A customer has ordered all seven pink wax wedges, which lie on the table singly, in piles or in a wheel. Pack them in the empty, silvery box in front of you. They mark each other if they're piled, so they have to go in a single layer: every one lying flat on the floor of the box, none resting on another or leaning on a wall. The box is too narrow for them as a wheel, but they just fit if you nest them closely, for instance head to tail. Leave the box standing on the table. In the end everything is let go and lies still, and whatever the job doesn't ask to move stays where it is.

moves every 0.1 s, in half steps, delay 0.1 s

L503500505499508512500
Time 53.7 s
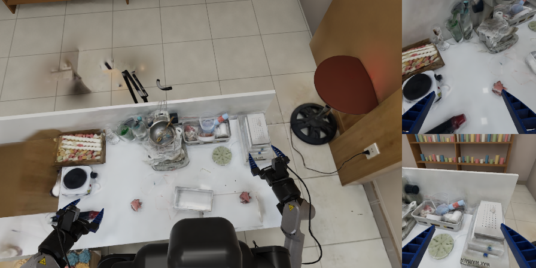C567 R568773346467526591594500534102e577766218 L393777289527558577593504465102e413754187

L506498509497516522500
L516498522494536546500e441454498
L520500531490552565500e417434507
L532508531485562568500
L538508535485570568500
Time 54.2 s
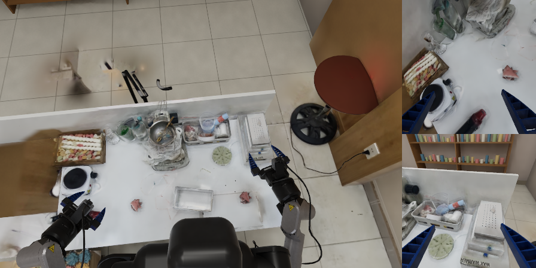C567 R568773346467526591594500534102e577766218 L395777294523571566571534439102e401745189

L543522530486576565483e409422562
L546538524485578560483e415412572
L552564505480582557476
L557572502479586551484
L563578493476586544478
